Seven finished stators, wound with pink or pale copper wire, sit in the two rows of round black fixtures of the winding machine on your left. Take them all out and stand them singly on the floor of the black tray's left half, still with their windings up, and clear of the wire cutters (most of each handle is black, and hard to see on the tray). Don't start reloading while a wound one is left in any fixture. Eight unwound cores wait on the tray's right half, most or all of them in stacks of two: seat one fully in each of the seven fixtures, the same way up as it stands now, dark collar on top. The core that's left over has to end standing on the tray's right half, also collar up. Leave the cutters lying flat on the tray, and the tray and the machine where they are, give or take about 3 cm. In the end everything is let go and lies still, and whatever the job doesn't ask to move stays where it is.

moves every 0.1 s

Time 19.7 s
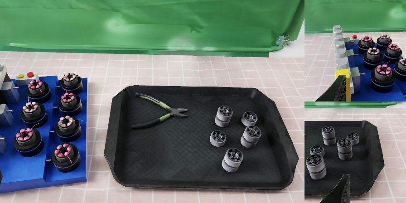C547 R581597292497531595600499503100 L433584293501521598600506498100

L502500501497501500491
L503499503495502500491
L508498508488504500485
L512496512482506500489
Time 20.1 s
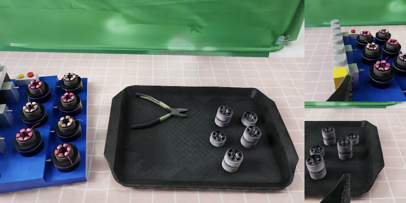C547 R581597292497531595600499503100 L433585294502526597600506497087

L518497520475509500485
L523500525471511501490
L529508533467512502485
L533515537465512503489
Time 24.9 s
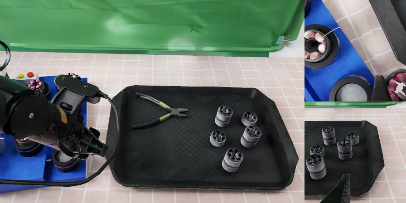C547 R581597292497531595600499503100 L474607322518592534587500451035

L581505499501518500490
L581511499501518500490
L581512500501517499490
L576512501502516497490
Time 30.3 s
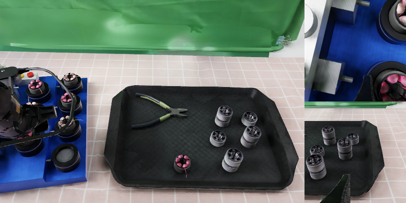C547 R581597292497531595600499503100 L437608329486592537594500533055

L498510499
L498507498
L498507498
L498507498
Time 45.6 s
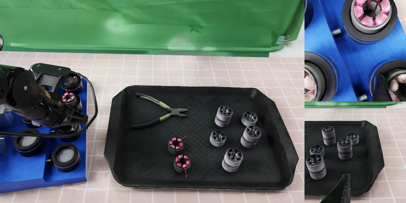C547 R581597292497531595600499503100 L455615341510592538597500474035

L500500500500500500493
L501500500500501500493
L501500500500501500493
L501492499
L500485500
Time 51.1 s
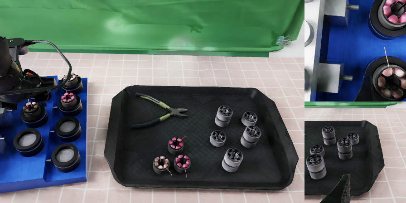C547 R581597292497531595600499503100 L434606347491592537598501521055

L496520504501495500500
L499516502
L500508501
L500503501
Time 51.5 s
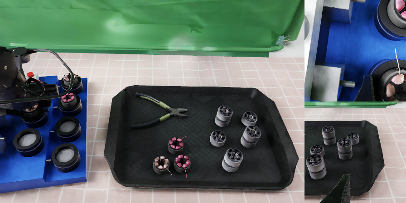C547 R581597292497531595600499503100 L434610347491592537597500524055

hold
hold
hold
L499500500500500501472
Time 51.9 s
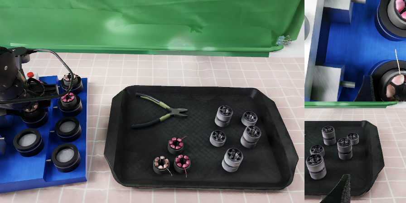C547 R581597292497531595600499503100 L434610347490592537597500524050

L499501500500500501472
L500501500500500501483
L500501499500500500492
L500501499500500500492
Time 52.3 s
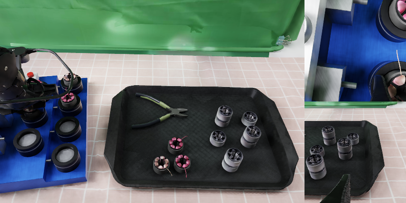C547 R581597292497531595600499503100 L433610347490592538597500525035

L500501500500500500492
L500492499
L500483499
L517475492500511500490
L534466486500521500490
L556472477501530500490
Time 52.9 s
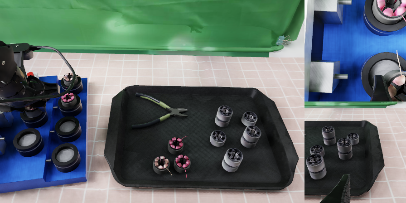C547 R581597292497531595600499503100 L438606345493592538599502512036

L572484471501535499490
L578496468501537499490
L579502468501538498490
L578505470502538498490
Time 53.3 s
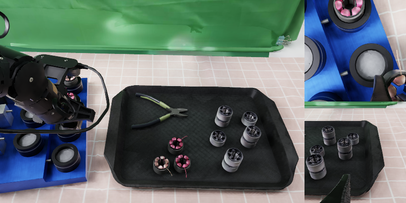C547 R581597292497531595600499503100 L463607334509593535596502471035

L578507471503538497490
L577509472503537497490
L575512472502537497490
L562521476501533498490
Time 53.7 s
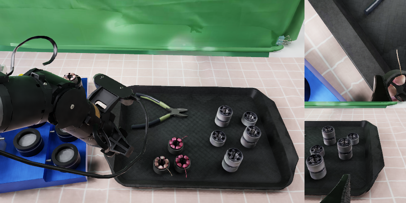C547 R581597292497531595600499503100 L484611326522593530579501438035

L550526481501530498490
L531528490501523497490
L518529496502518497490
L509521500502510498490
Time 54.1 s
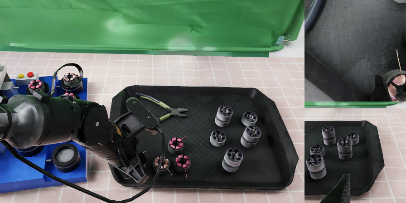C547 R581597292497531595600499503100 L497623320531593520555500417035

L506514502502505498490
L504504504
L503500503
L500500502500499499521
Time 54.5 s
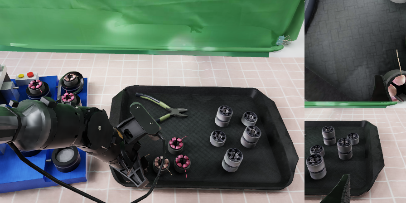C547 R581597292497531595600499503100 L498625320533592521553501415038

L498500503499499499521
L499500503499499499515
L500499502
L501498501
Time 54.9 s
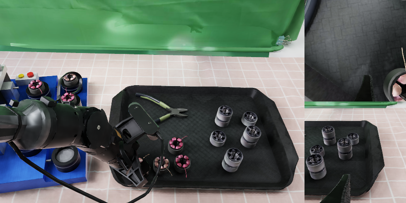C547 R581597292497531595600499503100 L497626321532592521553501415055

L501498501
L501498501
L502498501
L502498500
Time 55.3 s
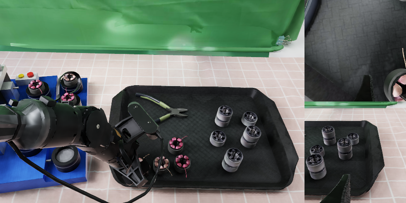C547 R581597292497531595600499503100 L497625321533592521554500416055

hold
L501491500
L501483500
L492468508500493500500
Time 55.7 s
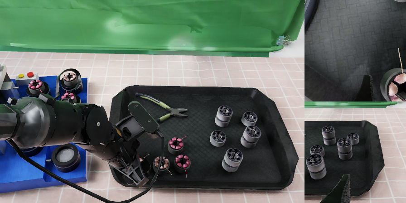C547 R581597292497531595600499503100 L497625320533592519554498416055

L483455516501486500500
L465455533502478500500
L450461544502474500500
L440469552501472500500
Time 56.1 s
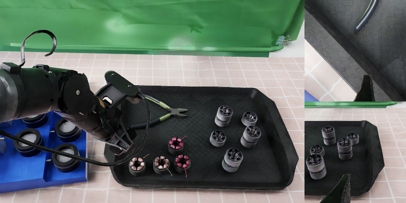C547 R581597292497531595600499503100 L486611332527592527572499431055

L437472553501471500500
L439477552501472500500
L441483550500473501500
L446494544499476501500
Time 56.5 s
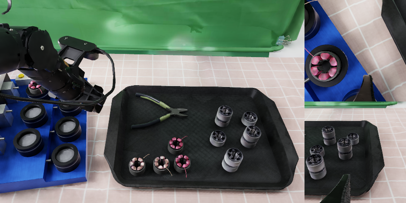C547 R581597292497531595600499503100 L466604349518592535590499457055

L450500540499478501500
L462512530500481501500
L471520523500483501500
L484524514501489501500
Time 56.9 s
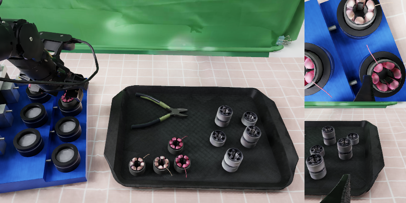C547 R581597292497531595600499503100 L453609358510593536597499477055

L493523510502494501500
L497517507503498501500
L498514503
L498508502
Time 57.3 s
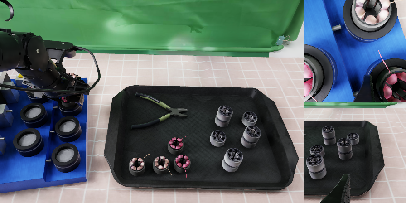C547 R581597292497531595600499503100 L452614359509593537598499480055

L498504502
L499502501
L499502501
L498501501
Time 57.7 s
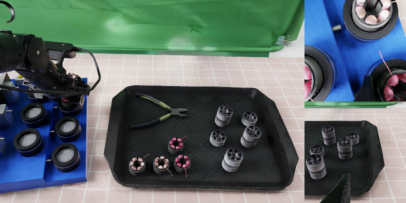C547 R581597292497531595600499503100 L452615359509592537598499480055

L498501501
hold
hold
hold
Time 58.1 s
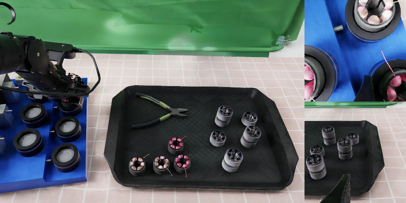C547 R581597292497531595600499503100 L452615360508592538598500480055

hold
hold
L501500500500500500471
L501500500500500500471
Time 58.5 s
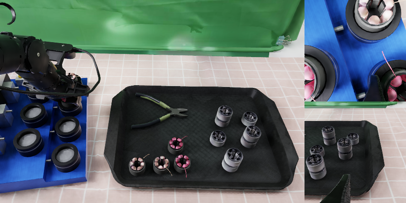C547 R581597292497531595600499503100 L452615360508592538598500480040

L501500500500500500483
L500500500500500500492
L500500500500500500492
L500500500500500500492
L500491500
L500482500
L518474496500505500490
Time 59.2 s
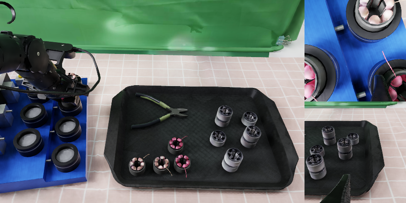C547 R581597292497531595600499503100 L452614360508592537598500480035

L537466492500509500490
L563471487501514500490
L582479484501517500490
L589488483501518499490
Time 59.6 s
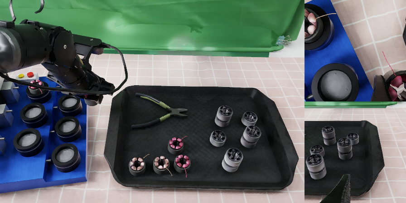C547 R581597292497531595600499503100 L472608356513593536594500465035

L589494483501518499490
L588502482500518500490
L587506482500518500490
L583508483500517500490
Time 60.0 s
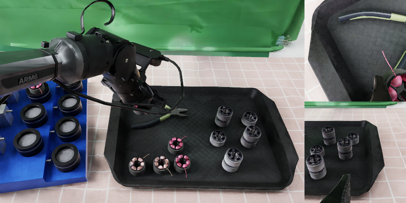C547 R581597292497531595600499503100 L501611350520593532585500447035

L579508484501516500490
L563514487501514500490
L550520489501512500490
L528525494500510500490
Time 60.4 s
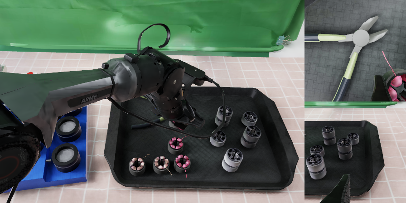C547 R581597292497531595600499503100 L519617346523593528577500436035

L516526499501508499490
L509517502502505498490
L506511502502503497490
L504504502
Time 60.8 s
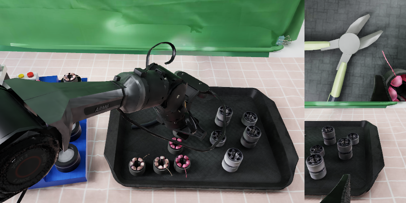C547 R581597292497531595600499503100 L523625346525593528572501431035

L503501501
L501501501500500499521
L499501502499500500521
L498500501499500500515
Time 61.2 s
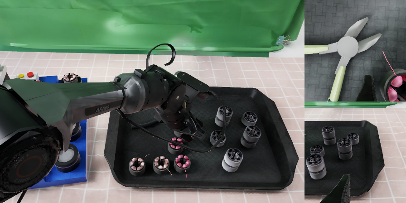C547 R581597292497531595600499503100 L523625346526592529572501430053

hold
hold
hold
hold
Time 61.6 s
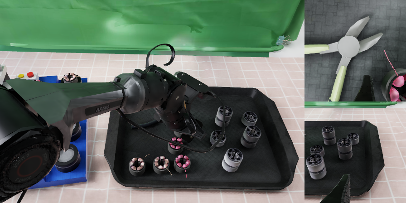C547 R581597292497531595600499503100 L523626346526592528572501430055

hold
hold
hold
hold
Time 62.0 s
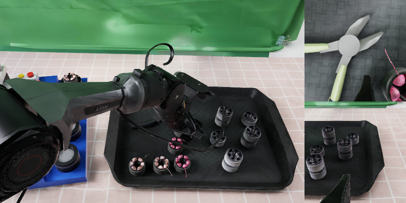C547 R581597292497531595600499503100 L523626346526593528572501430055

hold
L501498501
L501499501
hold
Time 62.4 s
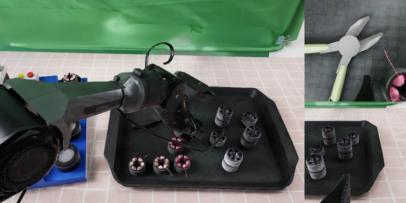C547 R581597292497531595600499503100 L523626346526593528572501430055

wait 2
L500491500
L500483500
L487469503500494500500
L474456506501488499500
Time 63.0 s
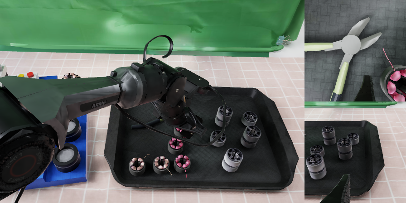C547 R581597292497531595600499503100 L521620346525593528573500432055

L449457513501480499500
L429466517501476500500
L416478518499474501500
L411483517499474502500
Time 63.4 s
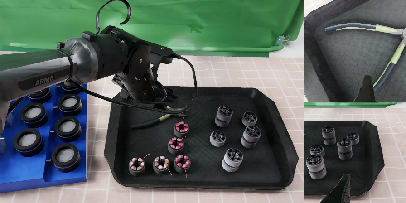C547 R581597292497531595600499503100 L500608352519592535588499453055

L412484516499474502500
L412484516499474501500
L413486516499474501500
L412488515499474501500
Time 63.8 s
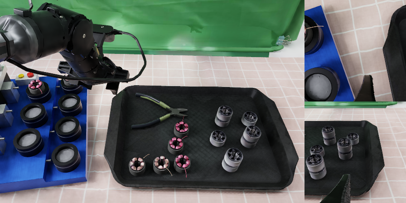C547 R581597292497531595600499503100 L471602359508592538598499481055

L414491514499475501500
L417493513499476501500
L424497512500478501500
L431498513500480501500
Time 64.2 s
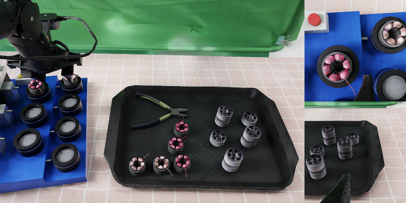C547 R581597292497531595600499503100 L447600363499592538600499505055

L446508511500483501500
L458519508499485501500
L476529504499490501500
L489531503500494501500
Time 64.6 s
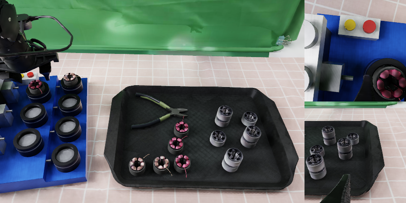C547 R581597292497531595600499503100 L431604366491592537597500523055

L496527502
L499522501
L500514501
L500510500
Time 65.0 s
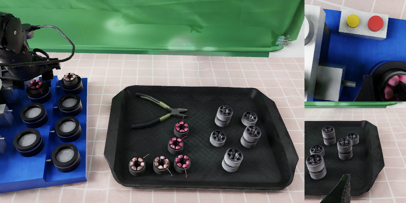C547 R581597292497531595600499503100 L430609366491592537597500525055

L500507500
L500507499
L500507499
L500507499
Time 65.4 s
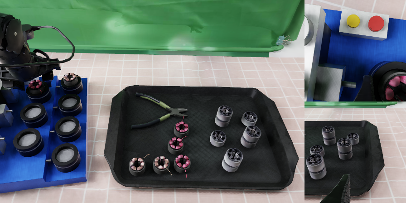C547 R581597292497531595600499503100 L430609366490592537597500525055

L500506499
L500504500
hold
hold
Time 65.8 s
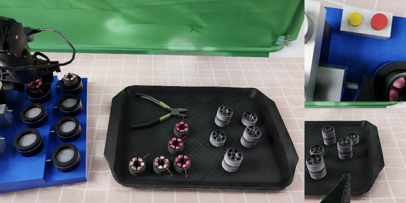C547 R581597292497531595600499503100 L430611366490592537597500525055

hold
hold
L500499500500500500472
L500499500500501500472
L500499500500501500483
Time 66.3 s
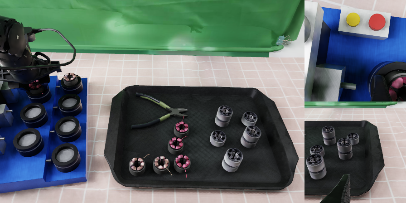C547 R581597292497531595600499503100 L430611366490592537597500525035

L500500499500500501492
L500500499500500500492
L499500499500500500492
L499491499
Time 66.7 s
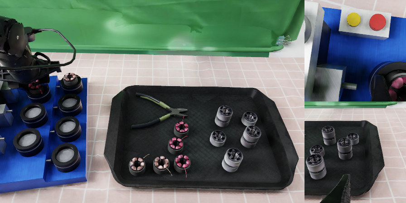C547 R581597292497531595600499503100 L430611366490592537597501525035

L500483499
L514474494500510500490
L529466490500520500490
L548471483501529500490
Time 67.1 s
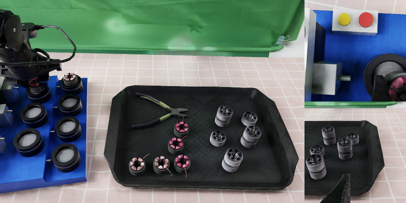C547 R581597292497531595600499503100 L434606364493593537599502513035

L563480480501534499490
L570491478501536499490
L570497478502537498490
L570499478503537498490
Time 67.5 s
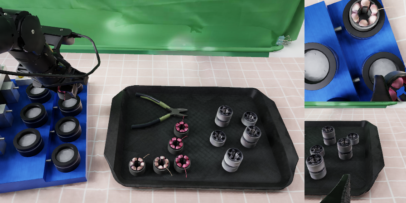C547 R581597292497531595600499503100 L456605357509593534596501473035

L569499479503537498490
L569500479503537498490
L569502479503537498490
L569506478502536498490
